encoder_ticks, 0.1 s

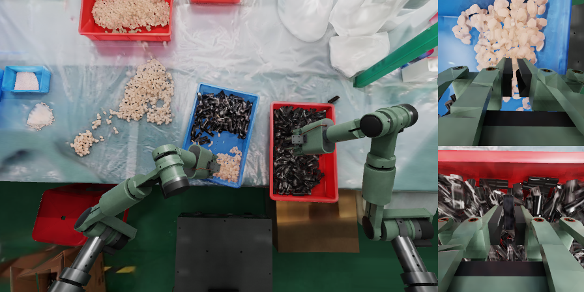R joints 148 -82 -86 -62 27 115 -72, 558 -224 64, 0 22 -98, 100 0 0, 14. L joints 34 95 -54 -74 -51 97 39, 467 52 48, -7 -34 -94, -98 22 0, 6. Camera 451 41 834, 12 0 -99, 2 -100 0
3732,1114,1066,1344,2357,3359,1230,14,2437,3128,1430,1203,1468,3149,2492,6

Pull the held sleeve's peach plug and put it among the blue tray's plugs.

3734,1113,1063,1345,2353,3360,1230,30,2437,3127,1430,1203,1468,3149,2492,25
